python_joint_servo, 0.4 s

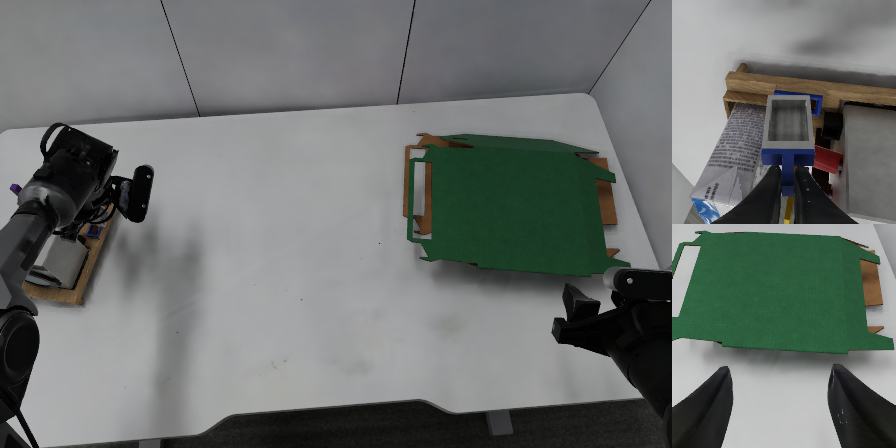R joints -3 33 -39 -2 51 1, 197 -322 264, 77 -5 -63, -7 -100 0, 49. L joints -3 110 -84 30 60 80, 427 355 132, 22 41 -88, -97 19 -15, 5. Camera 12 -15 845, 45 -2 -89, -5 -100 0
right.servo_j([-0.046, 0.582, -0.689, -0.031, 0.886, 0.016])
right.gripper.move(0.049)
left.servo_j([-0.056, 1.928, -1.464, 0.524, 1.052, 1.393])
left.gripper.move(0.005)

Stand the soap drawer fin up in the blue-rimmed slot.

right.gripper.move(0.050)
left.servo_j([0.001, 2.021, -1.615, 0.472, 1.160, 1.587])
left.gripper.move(0.000)
